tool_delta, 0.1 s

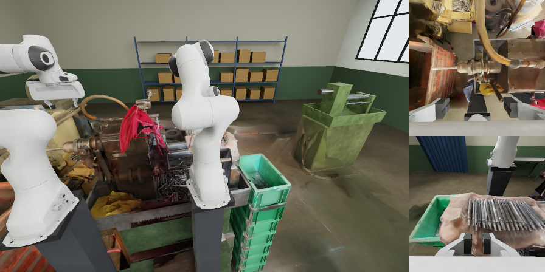R 97 505 1091, 11 76 -64, -99 0 -17, 15. L -667 250 771, 0 100 -1, 98 0 22, 78. Camera 570, 0 47 88, 100 0 0

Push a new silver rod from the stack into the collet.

R501501504504501504501
